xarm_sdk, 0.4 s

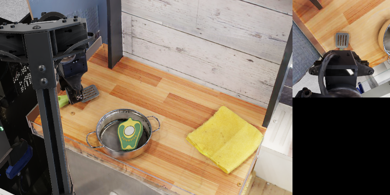R 290 223 28, 0 1 -100, -54 -84 -1, 33. Camera -162 -193 684, 58 32 -75, 48 -88 0
arm.set_servo_cartesian([290.5, 222.6, 28.4, -179.7, 0.1, -32.4])
arm.set_gripper_position(562)

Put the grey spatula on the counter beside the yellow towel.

arm.set_servo_cartesian([290.9, 222.1, 13.0, -179.5, 0.1, -32.7])
arm.set_gripper_position(0)
